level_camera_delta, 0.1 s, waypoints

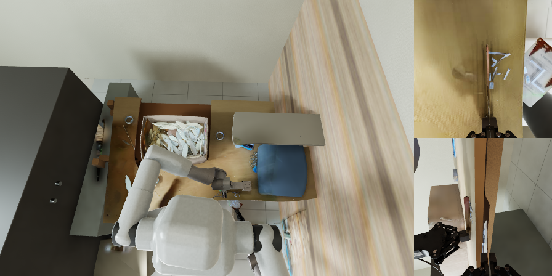R 159 1209 30, -31 20 93, 0 98 -21, 2. L 92 1192 133, 14 99 -7, 0 -7 -100, 1. Camera 1204, -1 93 37, 100 1 0

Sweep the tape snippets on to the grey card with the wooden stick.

R500499500502500500498 L500500499500500500499
